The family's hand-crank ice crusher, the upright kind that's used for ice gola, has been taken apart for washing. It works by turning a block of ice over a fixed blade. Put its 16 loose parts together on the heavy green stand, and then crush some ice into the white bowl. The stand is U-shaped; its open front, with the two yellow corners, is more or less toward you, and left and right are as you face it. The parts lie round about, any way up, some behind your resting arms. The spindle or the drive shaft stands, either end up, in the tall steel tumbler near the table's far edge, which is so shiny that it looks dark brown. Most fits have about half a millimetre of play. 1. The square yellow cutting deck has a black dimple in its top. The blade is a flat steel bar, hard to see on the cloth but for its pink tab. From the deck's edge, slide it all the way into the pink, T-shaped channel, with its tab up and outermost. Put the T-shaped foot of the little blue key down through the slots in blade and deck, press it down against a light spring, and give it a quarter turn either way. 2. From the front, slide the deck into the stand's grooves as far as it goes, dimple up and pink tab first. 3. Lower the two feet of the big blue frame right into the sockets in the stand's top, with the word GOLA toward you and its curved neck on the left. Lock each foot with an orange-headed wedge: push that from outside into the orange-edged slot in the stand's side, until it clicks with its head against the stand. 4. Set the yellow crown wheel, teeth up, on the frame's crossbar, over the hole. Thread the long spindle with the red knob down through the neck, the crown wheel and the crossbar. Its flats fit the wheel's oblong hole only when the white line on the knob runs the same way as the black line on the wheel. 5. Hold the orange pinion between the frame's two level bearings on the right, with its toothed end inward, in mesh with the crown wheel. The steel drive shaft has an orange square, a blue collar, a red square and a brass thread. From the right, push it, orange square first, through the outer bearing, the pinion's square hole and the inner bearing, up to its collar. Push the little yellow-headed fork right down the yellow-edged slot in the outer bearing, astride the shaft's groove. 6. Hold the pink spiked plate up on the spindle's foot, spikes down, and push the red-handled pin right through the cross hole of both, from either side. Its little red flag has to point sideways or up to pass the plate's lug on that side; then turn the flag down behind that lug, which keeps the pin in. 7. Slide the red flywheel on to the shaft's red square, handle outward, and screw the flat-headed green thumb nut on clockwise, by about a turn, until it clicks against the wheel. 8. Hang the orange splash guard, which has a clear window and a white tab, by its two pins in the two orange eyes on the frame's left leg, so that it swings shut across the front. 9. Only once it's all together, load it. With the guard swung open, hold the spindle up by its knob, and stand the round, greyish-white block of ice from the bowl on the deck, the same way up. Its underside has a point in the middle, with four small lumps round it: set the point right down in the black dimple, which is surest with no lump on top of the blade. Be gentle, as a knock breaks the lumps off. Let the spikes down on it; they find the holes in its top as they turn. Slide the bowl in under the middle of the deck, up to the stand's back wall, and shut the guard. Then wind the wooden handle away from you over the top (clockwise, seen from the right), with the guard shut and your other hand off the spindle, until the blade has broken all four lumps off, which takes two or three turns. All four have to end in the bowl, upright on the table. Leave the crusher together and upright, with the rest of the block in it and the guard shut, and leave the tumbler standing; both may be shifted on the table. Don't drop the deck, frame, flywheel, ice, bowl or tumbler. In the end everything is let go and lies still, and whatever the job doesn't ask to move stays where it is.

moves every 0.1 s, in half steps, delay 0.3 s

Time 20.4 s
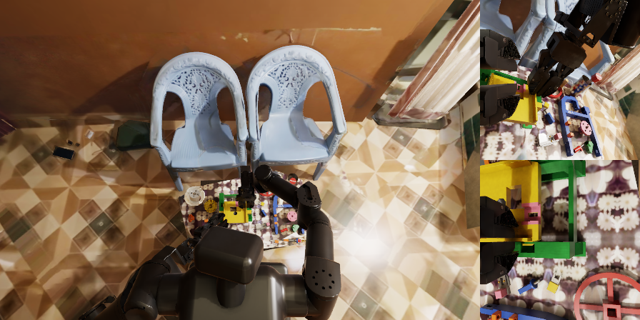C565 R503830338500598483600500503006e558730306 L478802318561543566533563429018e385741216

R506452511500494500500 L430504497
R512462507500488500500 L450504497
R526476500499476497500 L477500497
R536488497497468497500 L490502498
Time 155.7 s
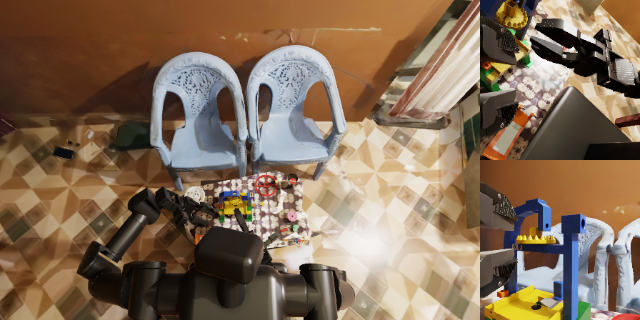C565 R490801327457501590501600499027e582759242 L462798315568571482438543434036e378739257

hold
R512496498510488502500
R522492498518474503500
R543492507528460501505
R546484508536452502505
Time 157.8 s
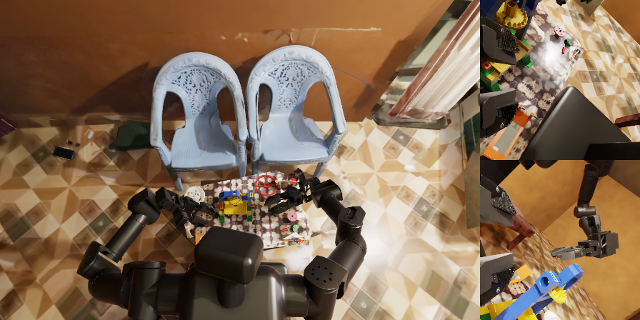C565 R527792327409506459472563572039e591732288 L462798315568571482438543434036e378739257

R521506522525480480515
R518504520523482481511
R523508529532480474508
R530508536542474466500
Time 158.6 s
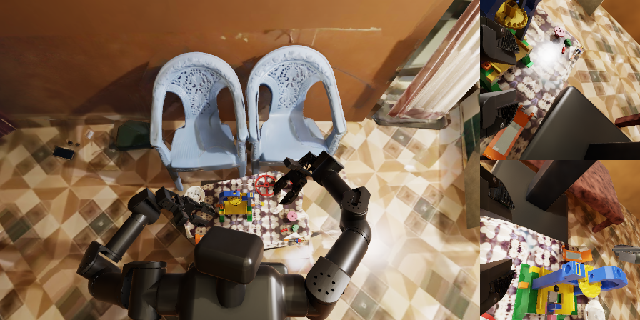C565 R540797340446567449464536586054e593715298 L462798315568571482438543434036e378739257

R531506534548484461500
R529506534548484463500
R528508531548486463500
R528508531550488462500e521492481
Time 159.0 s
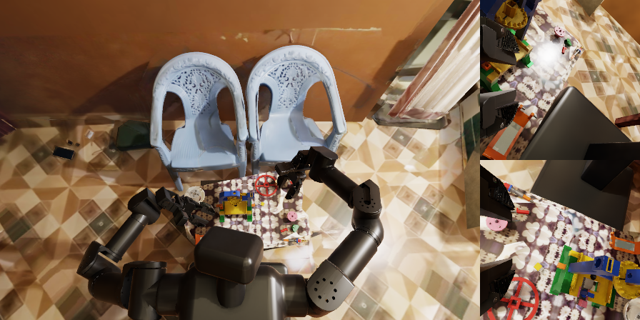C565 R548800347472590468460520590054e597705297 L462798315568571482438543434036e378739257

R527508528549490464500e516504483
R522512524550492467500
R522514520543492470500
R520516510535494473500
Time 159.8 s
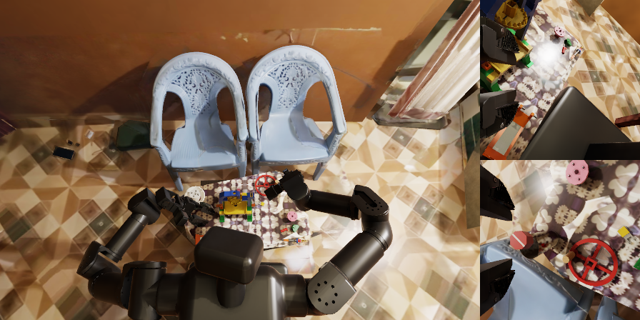C565 R561802363521592533449481584054e602703294 L462798315568571482438543434036e378739257

hold
hold
hold
R502514505
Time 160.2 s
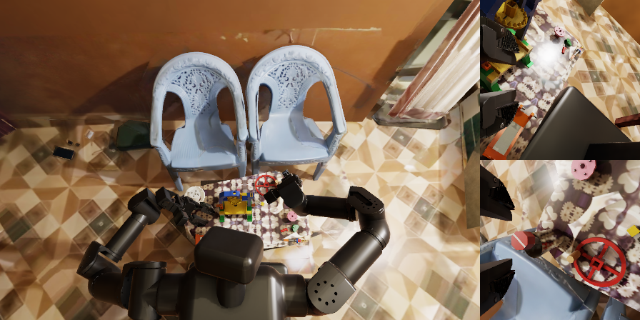C565 R562803363524589539448478582054e600704294 L462798315568571482438543434036e378739257

R504528510497498501500
R507540514
R509544519
R507534514
R508524508
R502512505
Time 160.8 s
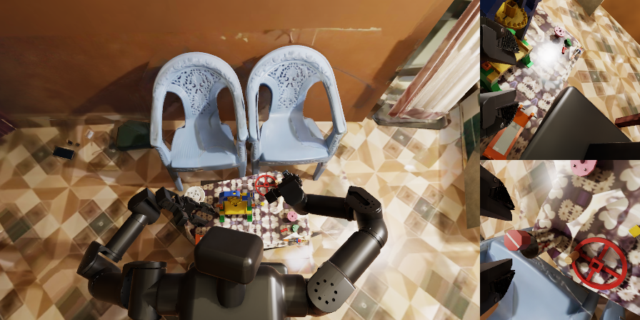C565 R563810366523589538447479582054e599706295 L462798315568571482438543434036e378739257

R501510503
R498504504499500502460
R499502502499500502460
R500500500500500500460
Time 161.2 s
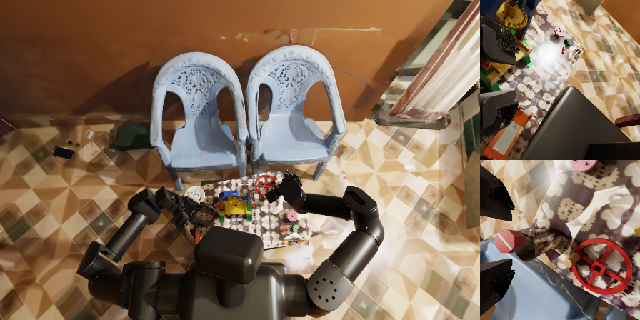C565 R564813367524589538447479582054e598708296 L462798315568571482438543434036e378739257

R501500498500500500470
R501500498500500500470
R500500500500500500469
hold
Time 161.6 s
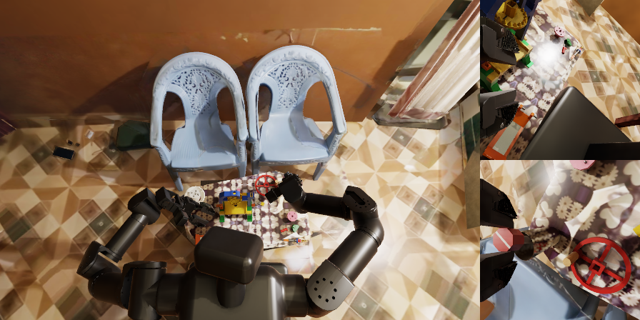C565 R563814367523590538447479582032e598708296 L462798315568571482438543434036e378739257

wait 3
R502480501
R502462501
R500434504
R498418506
R497412507
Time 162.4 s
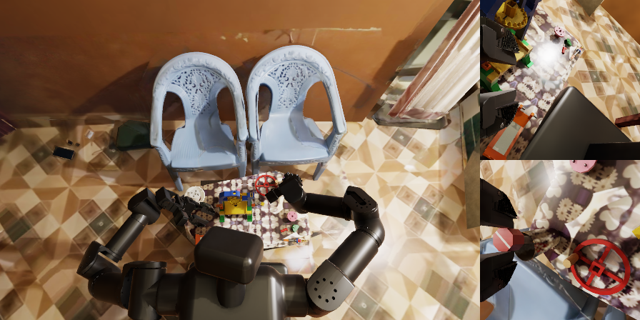C565 R564811366523590537447480582032e599706295 L462798315568571482438543434036e378739257

R495412507
R497420507
R496430509
R497448507
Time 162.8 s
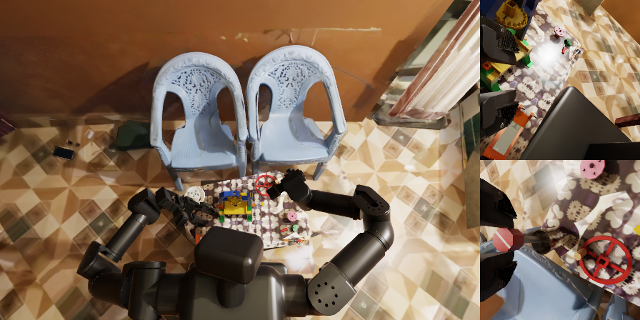C565 R564798366523590537447480582032e603700293 L462798315568571482438543434036e378739257

R496462505e508496490
R499480502e506504492
R498492504
hold
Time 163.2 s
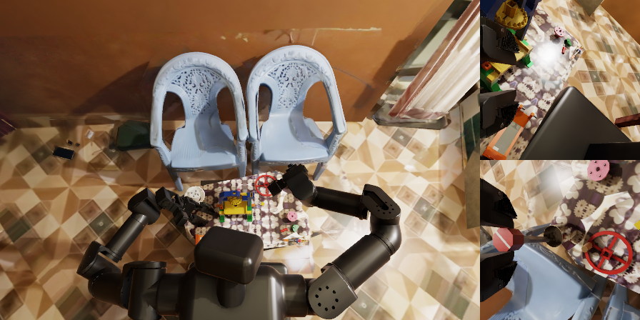C565 R564786367523590538446479582032e605695291 L462798315568571482438543434036e378739257

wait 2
R473480491497496501490
R449464483493490501490
R413442475490484503490
R397428471491480501490
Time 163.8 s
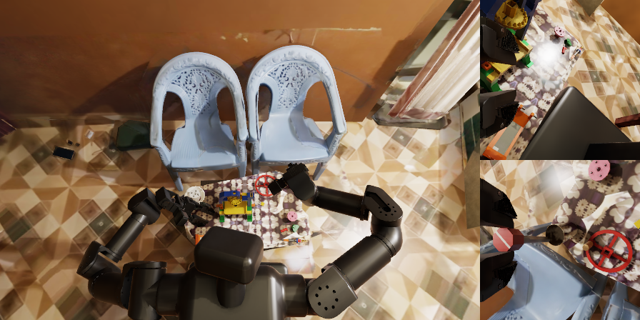C565 R563784367523590537446480582032e605695291 L462798315568571482438543434036e378739257

R387422469490478503490
R390422468488478502490
R392420468488478502490
R392420468490478503490e454480537
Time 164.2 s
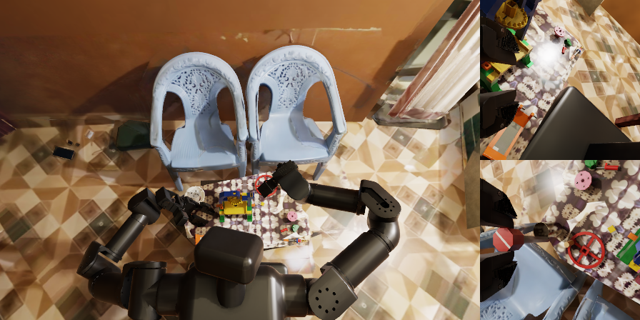C565 R547774360519593532438486577032e601691295 L462798315568571482438543434036e378739257

R392422468490480503490e448478537
R391426466488480504490
R392424468488480502490
R394422469490480503490
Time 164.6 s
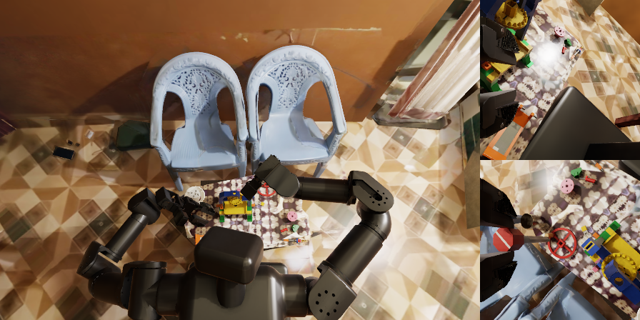C565 R526759353514596526427492568032e593685302 L462798315568571482438543434036e378739257

R395428472490480503490
R398436475490482503490e422448522
R418462488493486501490e432452513
R441480502498490499490
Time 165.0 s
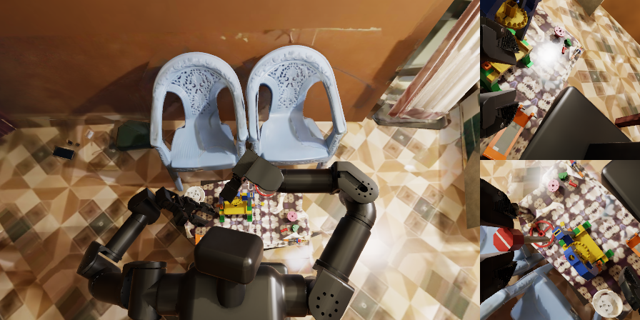C565 R504745345510598518418498558032e579679309 L462798315568571482438543434036e378739257

R471502501
R485508500
R496512500e493480495
R498516499e495478496
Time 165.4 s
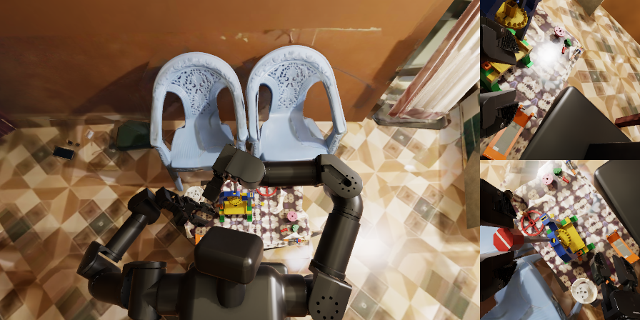C565 R490739343508599514413500550032e567673312 L462798315568571482438543434036e378739257

R503506503
hold
hold
hold
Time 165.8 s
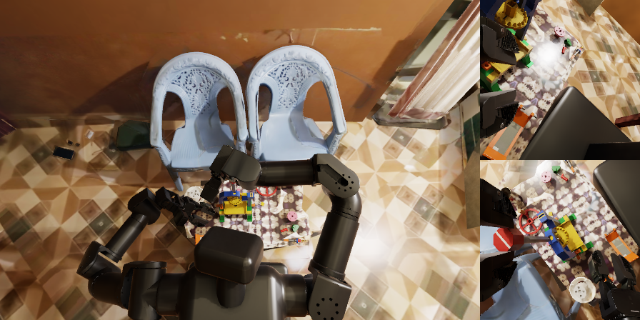C565 R488741343508599514413500550032e565671312 L462798315568571482438543434036e378739257

R500504496
R500508496
R502510494
R502510496497498501490
R501506498
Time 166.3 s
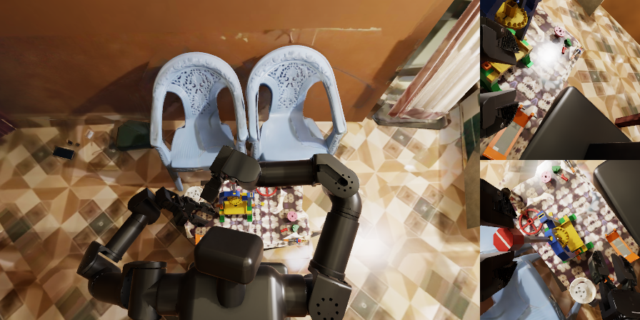C565 R488742342508599514413500550032e565671312 L462798315568571482438543434036e378739257

Re500488496
Re499486497
hold
hold
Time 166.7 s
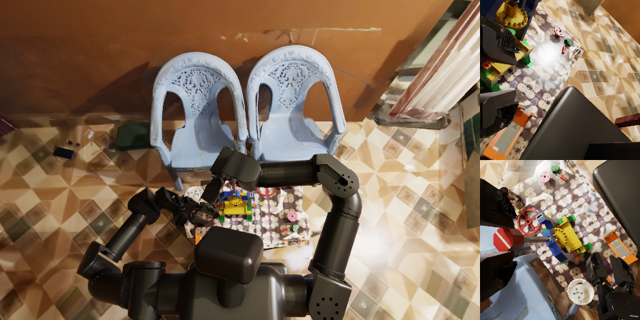C565 R488743342507599513413500549032e566671312 L462798315568571482438543434036e378739257

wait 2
R500504500
R500508500
R500514500
R500516500
R501512498
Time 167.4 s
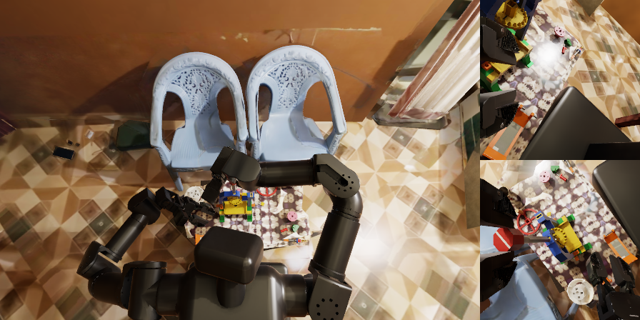C565 R488743342507599513413500549032e566670312 L462798315568571482438543434036e378739257

R501510498
R500514500
R500516500
R501516498e496498500
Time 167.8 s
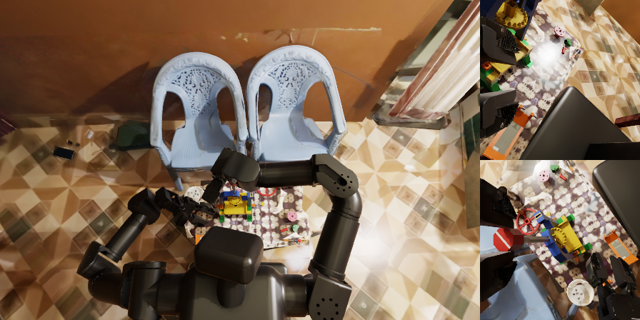C565 R488745342507599513413500549032e565671312 L462798315568571482438543434036e378739257

R501514498e496498500
R500512500
R500514500
R501516498
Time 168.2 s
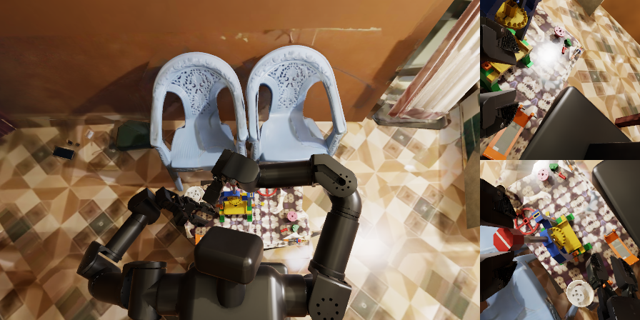C565 R489748342507599513413500549032e565671312 L462798315568571482438543434036e378739257

R501514498
R499514497
R500516500
R500516500
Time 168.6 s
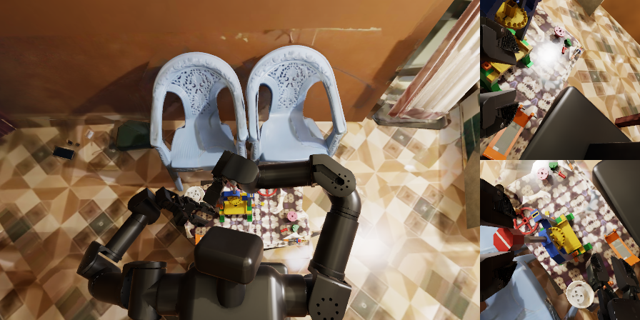C565 R489750342507599513413500549032e565672313 L462798315568571482438543434036e378739257

R501516498
R501516498
R501516498
R499514497
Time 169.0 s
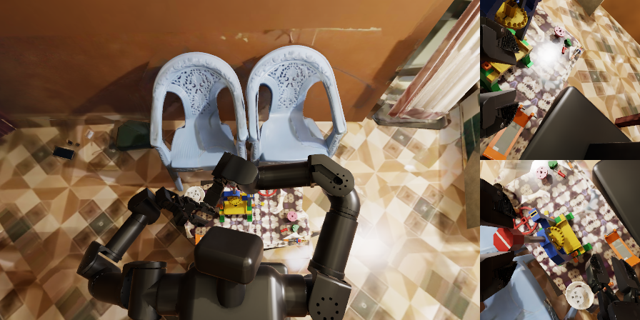C565 R489753342507599513413500549032e565673313 L462798315568571482438543434036e378739257

R499516497
R500516500e500520504
R500516500e500522504
R499514497
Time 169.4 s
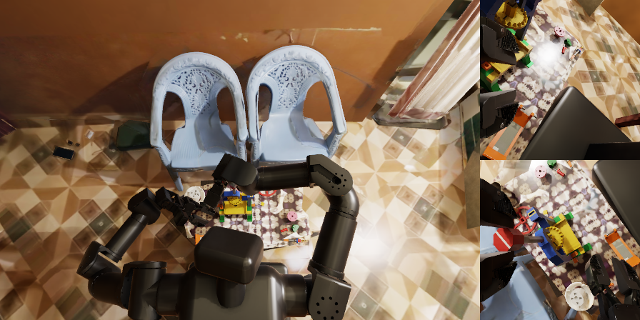C565 R489756342507599513413500549032e565674313 L462798315568571482438543434036e378739257

R500512500
R500514500
R500516500
R501516498
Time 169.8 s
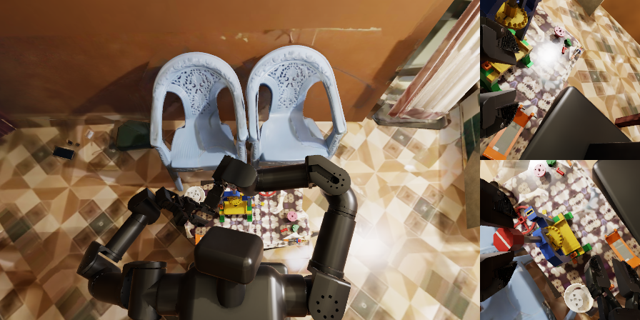C565 R488758342507599513413500549032e564677314 L462798315568571482438543434036e378739257

R501514498
R501516498
R500516500
R501516498
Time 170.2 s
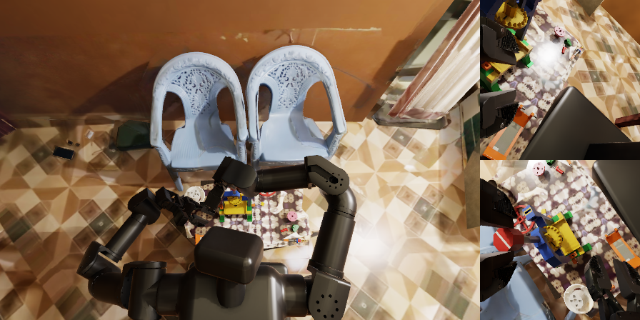C565 R489761342507599513413500549032e564678314 L462798315568571482438543434036e378739257

R500514500
R500514500
R500514500e499522502
R501516498e501524503
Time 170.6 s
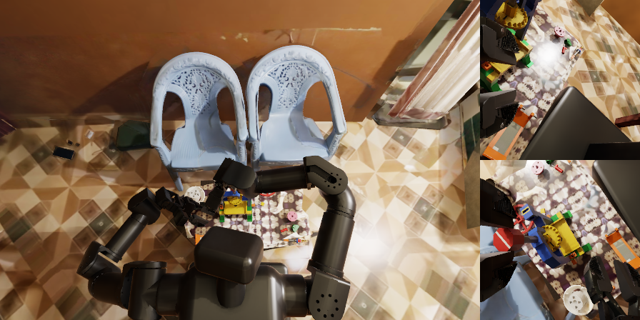C565 R489763342507599513413500549032e564680315 L462798315568571482438543434036e378739257

R499516497
R500514500
R500514500
R501514498
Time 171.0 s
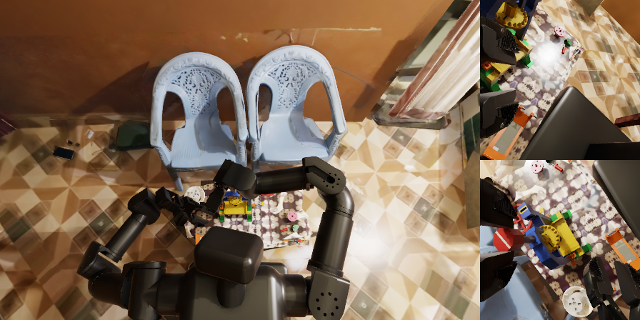C565 R488766342507599513413500549032e564682315 L462798315568571482438543434036e378739257

R501516498
R499516497
R499516497
R500516500
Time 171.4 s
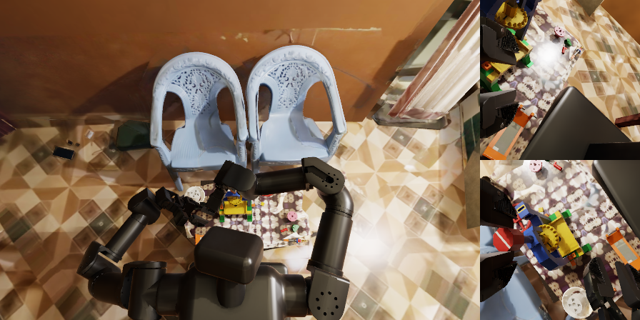C565 R489769342507599513413500549032e564684315 L462798315568571482438543434036e378739257

R500516500
R501514498
R501514498e500522500
R500516500e499524502
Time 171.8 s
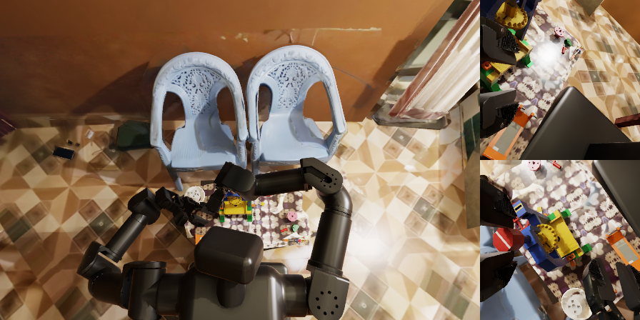C565 R489771342507599513413500549032e564685315 L462798315568571482438543434036e378739257

R499516497
R500514500
R501514498
R501514498
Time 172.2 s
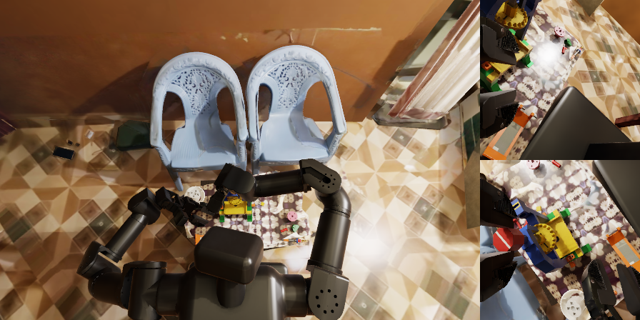C565 R488774342507599513413500549032e564688316 L462798315568571482438543434036e378739257

R499514497
R498516499
R500516500
R501516498
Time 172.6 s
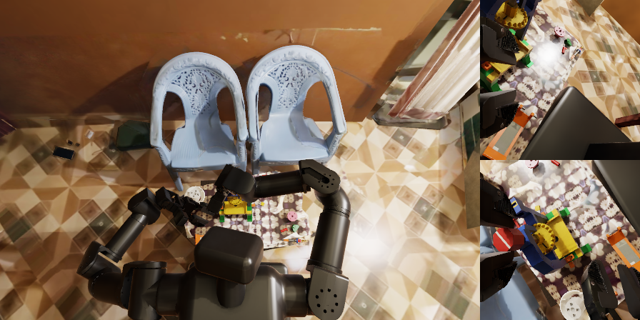C565 R489776342507599513413500549032e563689316 L462798315568571482438543434036e378739257

R501516498e500522500
R499514497e500522500
R499510497
hold
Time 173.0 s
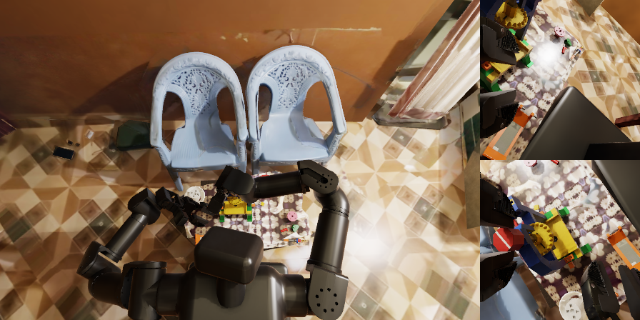C565 R488779342507599513413500549032e563691316 L462798315568571482438543434036e378739257

hold
hold
hold
R500500500500502500515 L492508503507514503500
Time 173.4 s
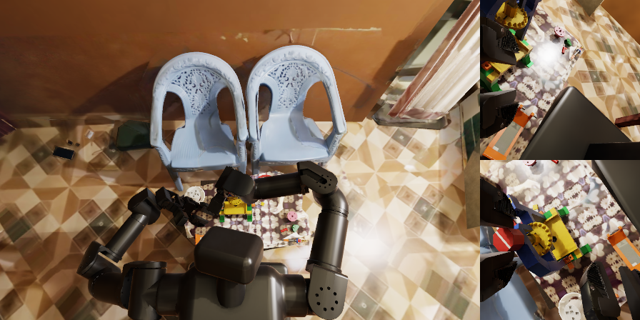C565 R488781342507599513413500549032e563693316 L462798315568571482438543434036e378739258

R500500500500502500515 L485518505513528505500
R499486497500500500514 L480528511520544508500
R499472493500500500507 L478534512524554510500
R498460495 L478536517526556511507
R498456495 L478534517526556511507
R500464496 L479534515526558511508
